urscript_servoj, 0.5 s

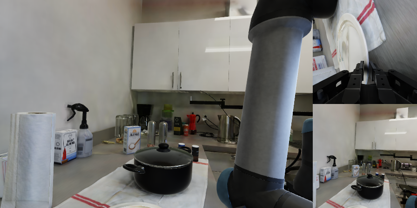R joints -142 -46 126 -187 -140 159, 430 264 36, 61 -50 -61, -47 39 -79, 11. Camera 401 528 320, 21 -98 0, -98 -21 4
servoj([-2.4804, -0.8041, 2.2030, -3.2573, -2.4510, 2.7793])
rq_move(223)

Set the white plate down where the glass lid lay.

servoj([-2.4816, -0.8006, 2.2002, -3.2534, -2.4473, 2.7786])
rq_move(164)
